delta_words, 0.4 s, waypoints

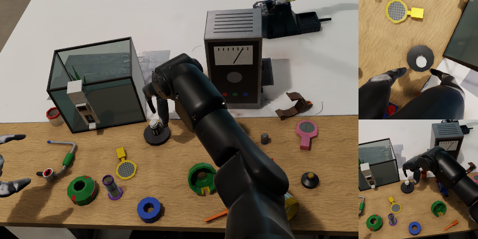R -143 644 551, -24 97 -11, -46 -2 89, 40, tips -19 70 181, -21 134 190, -26 87 129, -44 91 126, -64 96 121. L -374 538 385, 91 30 28, -21 -25 95, 79, tips 8 78 158, 8 178 161, 19 114 109, 36 109 105, 54 114 103. Camera 710, -11 76 64, 99 14 0

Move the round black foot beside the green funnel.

R left 8 away 5 tipaway 0 close 3t500499500i500501500
